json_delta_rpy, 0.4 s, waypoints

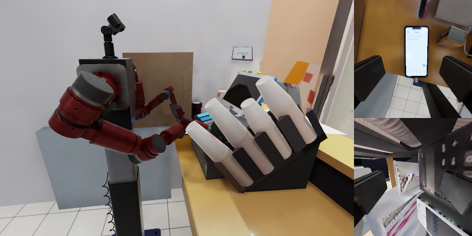R 605 -154 179, 88 -21 -43, -42 10 -90, 78. L 403 370 103, 30 7 -95, 25 -97 1, 78. Camera 201 -916 610, 13 93 -34, 99 -13 0

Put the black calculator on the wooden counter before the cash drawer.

{"right": {"position": {"x": -2.7, "y": 0.0, "z": -2.1}, "rotation": {"roll": 0.1, "pitch": 0.1, "yaw": -0.1}}, "left": {"position": {"x": -0.8, "y": 0.1, "z": -0.8}, "rotation": {"roll": -0.1, "pitch": 0.0, "yaw": 0.0}}}
